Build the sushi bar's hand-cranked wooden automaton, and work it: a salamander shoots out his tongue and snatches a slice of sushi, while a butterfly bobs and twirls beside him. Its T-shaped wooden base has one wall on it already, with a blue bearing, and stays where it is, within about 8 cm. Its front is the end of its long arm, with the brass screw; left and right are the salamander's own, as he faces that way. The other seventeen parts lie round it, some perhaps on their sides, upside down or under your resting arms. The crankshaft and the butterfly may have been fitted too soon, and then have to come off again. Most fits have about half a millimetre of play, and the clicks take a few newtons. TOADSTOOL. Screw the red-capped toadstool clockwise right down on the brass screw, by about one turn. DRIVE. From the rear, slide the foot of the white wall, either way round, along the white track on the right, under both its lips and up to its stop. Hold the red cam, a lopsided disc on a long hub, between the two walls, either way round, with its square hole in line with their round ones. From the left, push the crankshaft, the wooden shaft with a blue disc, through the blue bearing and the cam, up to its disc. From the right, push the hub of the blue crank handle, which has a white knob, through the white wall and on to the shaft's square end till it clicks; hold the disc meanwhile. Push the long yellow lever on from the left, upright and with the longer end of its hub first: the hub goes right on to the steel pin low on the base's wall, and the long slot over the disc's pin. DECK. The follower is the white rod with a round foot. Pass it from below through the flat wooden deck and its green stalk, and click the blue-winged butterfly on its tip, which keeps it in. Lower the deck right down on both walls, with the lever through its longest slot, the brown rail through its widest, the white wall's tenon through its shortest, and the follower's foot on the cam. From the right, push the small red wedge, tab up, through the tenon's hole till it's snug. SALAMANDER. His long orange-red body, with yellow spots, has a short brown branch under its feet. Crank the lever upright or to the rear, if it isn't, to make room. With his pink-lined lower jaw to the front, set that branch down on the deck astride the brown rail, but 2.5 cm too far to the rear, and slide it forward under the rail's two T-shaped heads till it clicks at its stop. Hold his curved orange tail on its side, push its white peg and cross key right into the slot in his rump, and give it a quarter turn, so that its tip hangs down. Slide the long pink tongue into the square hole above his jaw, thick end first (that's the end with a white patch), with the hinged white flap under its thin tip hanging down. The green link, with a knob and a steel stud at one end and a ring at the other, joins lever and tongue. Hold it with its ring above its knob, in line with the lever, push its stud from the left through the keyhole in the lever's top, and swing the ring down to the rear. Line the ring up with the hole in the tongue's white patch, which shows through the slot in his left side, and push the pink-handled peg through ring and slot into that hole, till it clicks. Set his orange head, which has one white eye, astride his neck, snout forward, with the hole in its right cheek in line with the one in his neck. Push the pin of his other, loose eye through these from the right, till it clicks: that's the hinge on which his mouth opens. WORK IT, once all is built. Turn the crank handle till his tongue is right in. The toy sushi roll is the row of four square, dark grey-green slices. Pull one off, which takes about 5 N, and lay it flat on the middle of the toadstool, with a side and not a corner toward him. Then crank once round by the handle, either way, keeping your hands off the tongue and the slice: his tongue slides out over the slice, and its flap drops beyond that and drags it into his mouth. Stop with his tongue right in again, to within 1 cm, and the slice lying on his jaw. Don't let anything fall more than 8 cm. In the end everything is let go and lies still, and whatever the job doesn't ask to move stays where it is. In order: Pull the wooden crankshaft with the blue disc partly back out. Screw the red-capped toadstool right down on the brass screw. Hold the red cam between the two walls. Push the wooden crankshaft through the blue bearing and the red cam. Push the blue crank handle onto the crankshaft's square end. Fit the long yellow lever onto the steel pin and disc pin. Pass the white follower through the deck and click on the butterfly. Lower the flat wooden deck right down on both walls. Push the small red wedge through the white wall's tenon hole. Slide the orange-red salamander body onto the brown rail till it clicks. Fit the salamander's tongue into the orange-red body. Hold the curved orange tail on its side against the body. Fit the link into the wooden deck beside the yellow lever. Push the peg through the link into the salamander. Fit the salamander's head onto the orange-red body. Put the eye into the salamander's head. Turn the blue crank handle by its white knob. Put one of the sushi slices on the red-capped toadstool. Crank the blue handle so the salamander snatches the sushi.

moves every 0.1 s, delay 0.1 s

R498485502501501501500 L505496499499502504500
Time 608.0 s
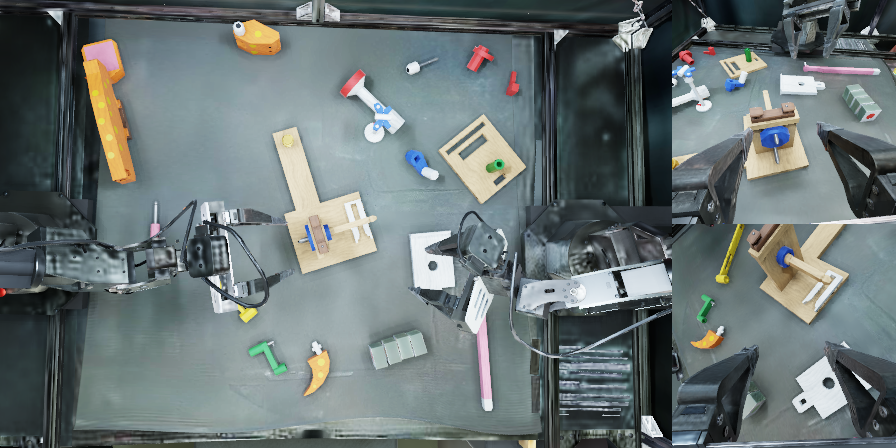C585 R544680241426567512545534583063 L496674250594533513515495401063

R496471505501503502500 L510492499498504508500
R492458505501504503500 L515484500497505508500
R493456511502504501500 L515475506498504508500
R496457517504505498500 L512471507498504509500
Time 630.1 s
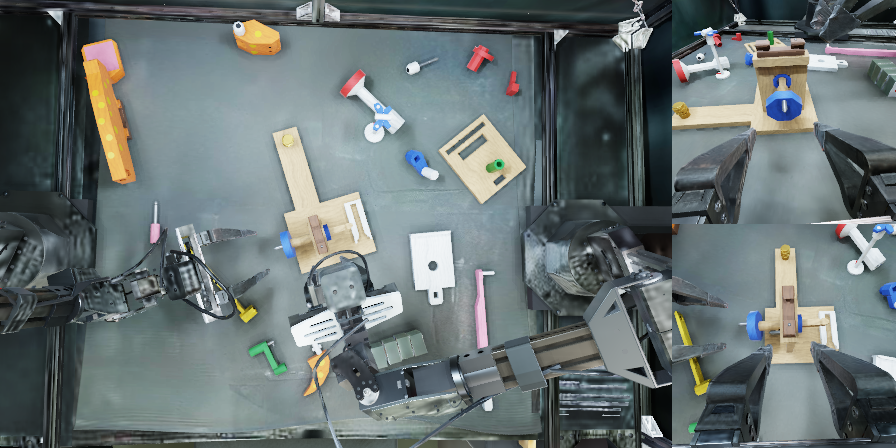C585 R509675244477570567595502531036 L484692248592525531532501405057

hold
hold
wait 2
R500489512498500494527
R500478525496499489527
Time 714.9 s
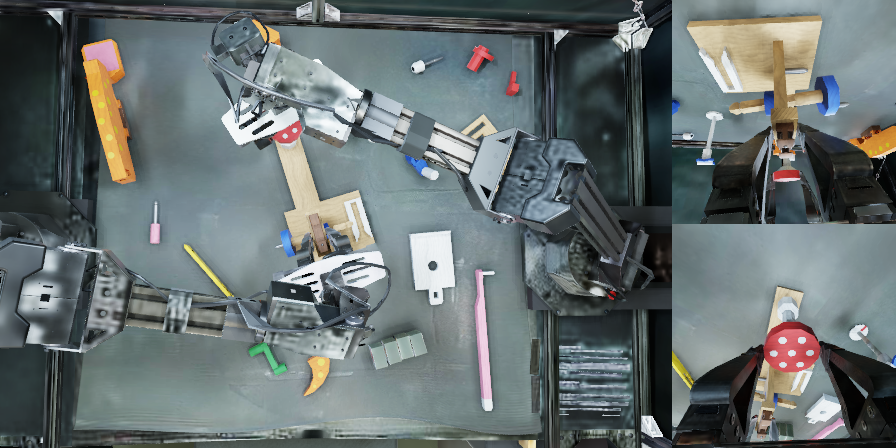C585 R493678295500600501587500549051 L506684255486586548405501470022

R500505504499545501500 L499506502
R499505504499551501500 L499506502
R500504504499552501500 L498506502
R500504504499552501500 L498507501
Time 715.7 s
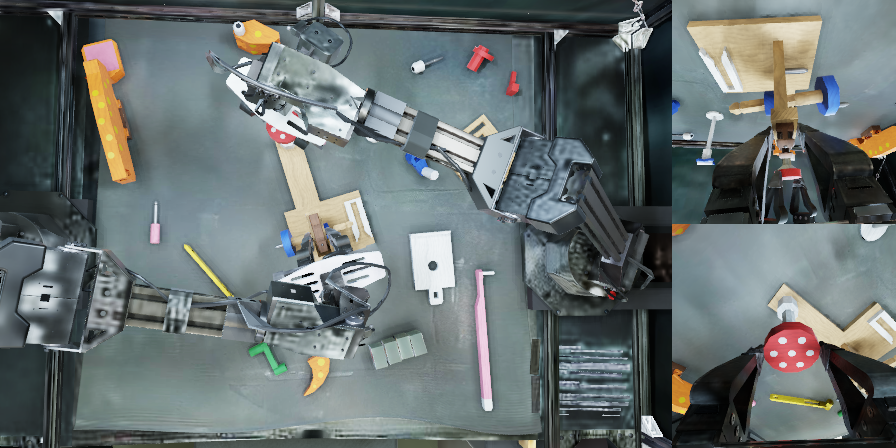C585 R492679295499600501580502440051 L506684255486586548405501470022

R501505503499544500500 L499506502
R502504504499551501500 L498506502
R501504503499552501500 L498507502
R501504502499552501500 L498507501
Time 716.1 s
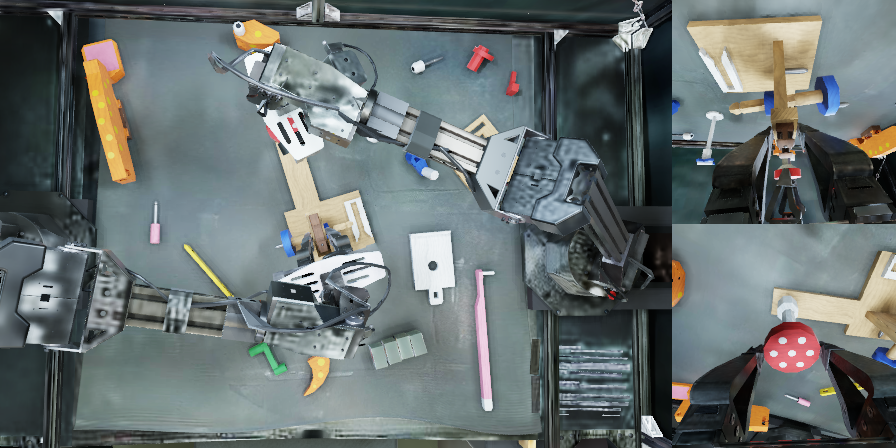C585 R492679296498600502530502405051 L506684255486586548405501470022

R502503502499552500500 L498506502
R502503503499532500500 L499506501
R502503501499512499500 L499506501
R501503501 L498506502
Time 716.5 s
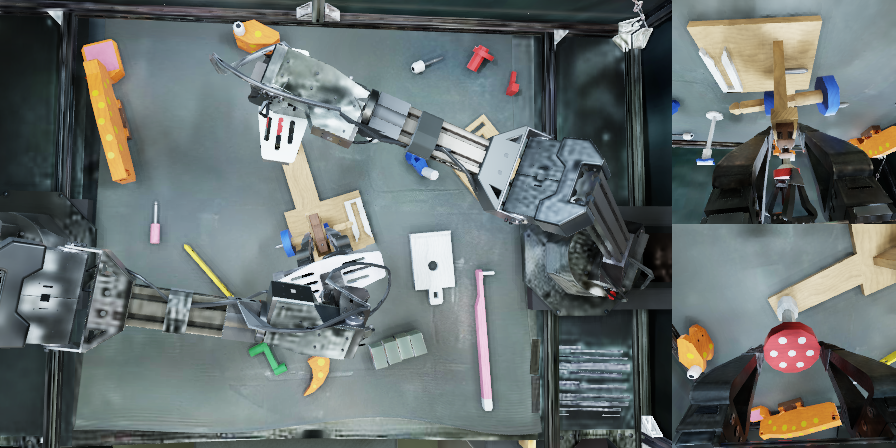C585 R492679296499600502486501401051 L506684255486586548405501470022

R501503501 L499507502
R500503501 L498507502
R501503502 L498507502
R500503501 L498506502
R500503501 L499506502
R500503501 L499506502
R500503501 L498506502
R500502501 L498506502
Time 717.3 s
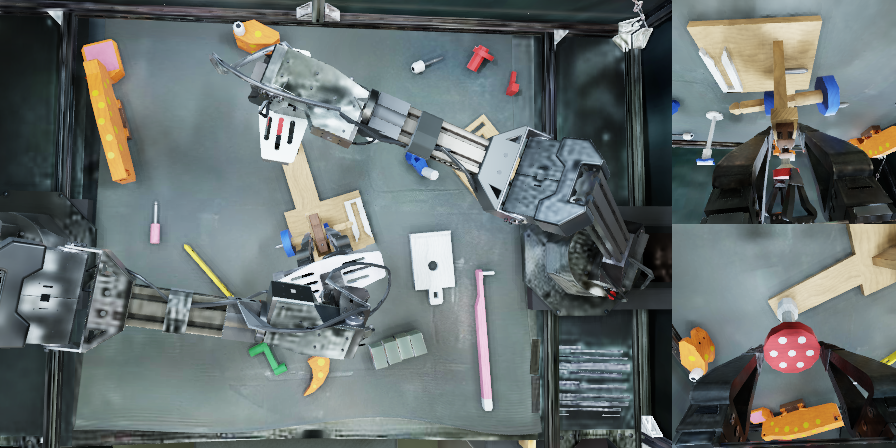C585 R493679296499600501485501401051 L506684255486586548405501470022

R500502501 L498506502
R500503501 L498506502
R500503500500500500514 L498506502
R500503501500500500512 L499506502
R500500500500500500508 L499506501
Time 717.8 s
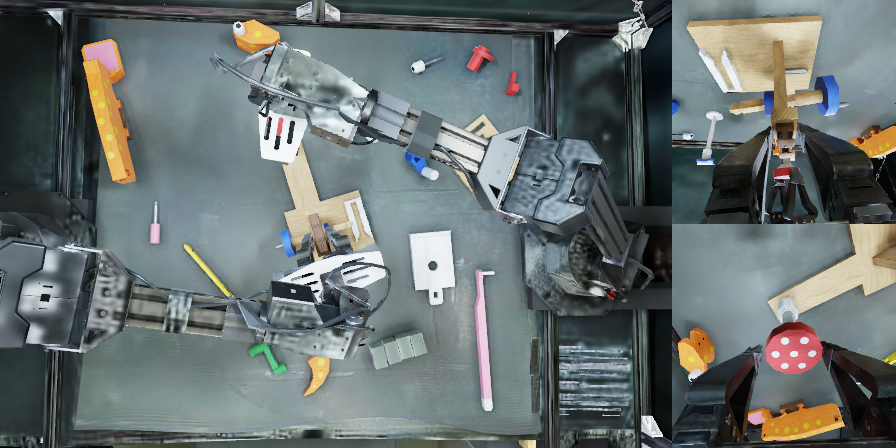C585 R493680296499600501485501401062 L506684255486586548405501470022

L498506502
L498507502
L498507502
R501495501 L498506502
R500491499 L499506502
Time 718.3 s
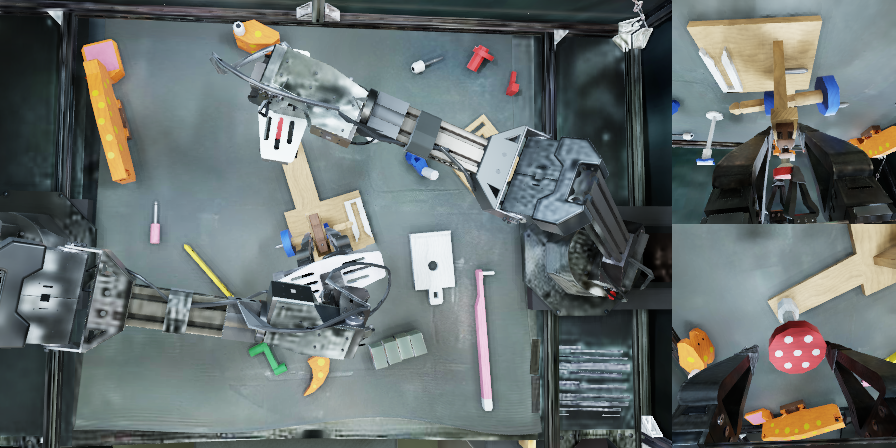C585 R493680296500600501485501401063 L506684255486586548405501470022

R499488500 L498506502
R498486500 L499505502
R498487500 L499506501
R498488500 L498507501
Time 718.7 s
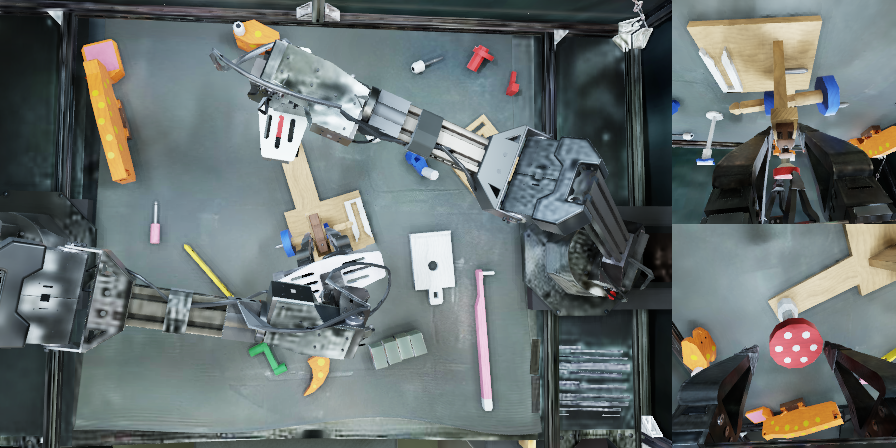C585 R493676296500600501485501401063 L506684255486586548405501470022

R498491500501478501500 L498507502
R498494500501457500500 L498507502
R498496500501446500500 L499506502
R498497500501444500500 L499506501
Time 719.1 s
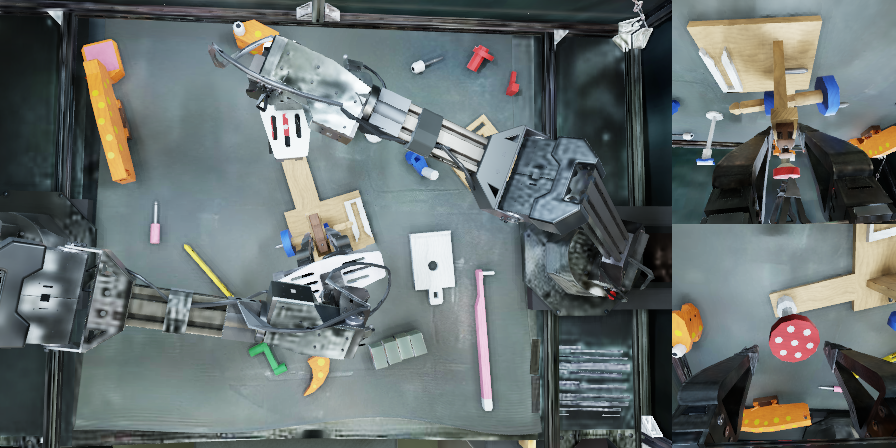C585 R493675296500600501528501404063 L506684255486586548405501470022

R498498501501444500500 L498507502
R498498502501444500500 L498506502
R498497501501444500500 L498507502
R498497501501444500500 L499506502
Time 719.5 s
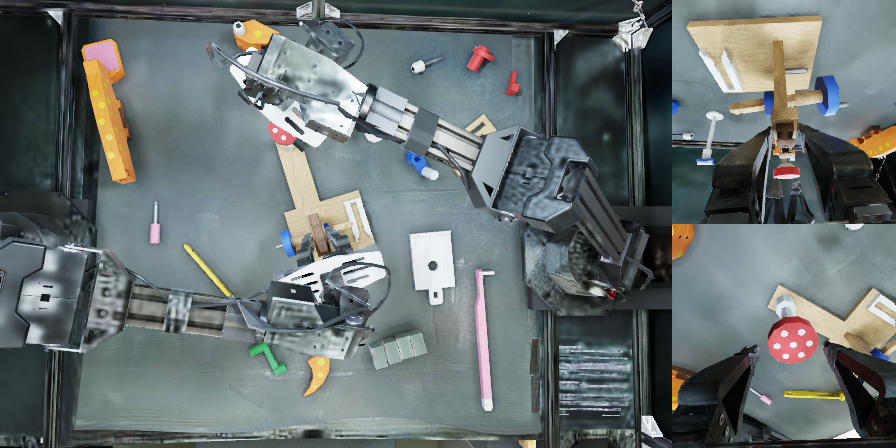C585 R493675296500600500585500448063 L506684255486586548405501470022

R498496501501444501500 L498506502
R498497501501444501500 L498506502
R497496501501444501500 L498507502
R497497501501443501500 L498507502
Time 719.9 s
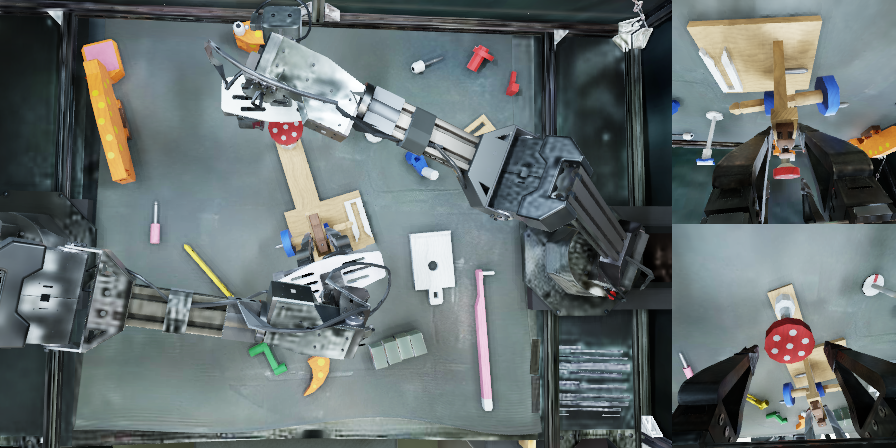C585 R493675296501600500598499519063 L506684255486586548405501470022

R497497501501443501500 L499506502
R497497500502444501500 L498506502
R496496500502444501500 L498506502
R496496499501443501500 L498506502
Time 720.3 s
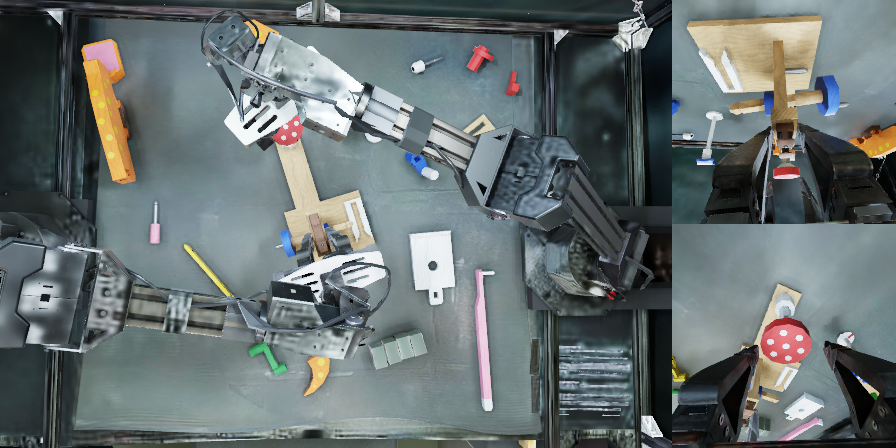C585 R494675297500600500561500580063 L506684255486586548405501470022

R496496497501443500500 L498506502
R496497497501443500500 L498506502
R496496497501443501500 L498506502
R495496496501443501500 L498506502
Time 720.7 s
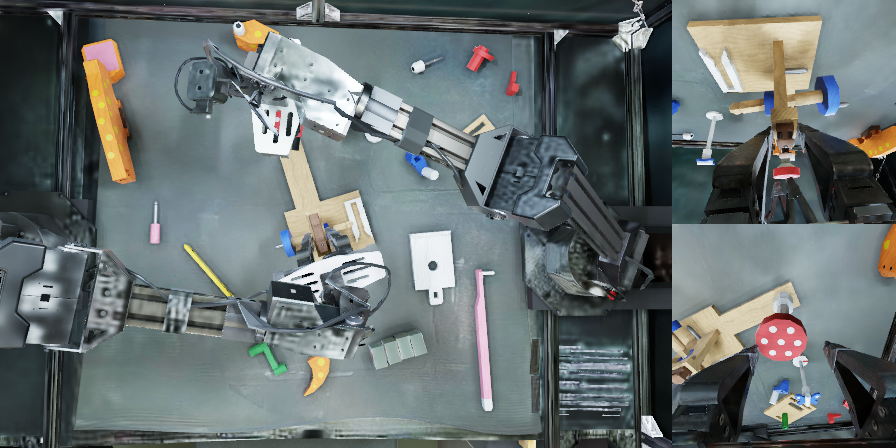C585 R494675298501600500491500600063 L506684255486586548405501470022

R496496496501464501500 L499506502
R496493494501485502500 L498506502
R497493494501495502500 L499506501
R497493495501497502500 L499506502
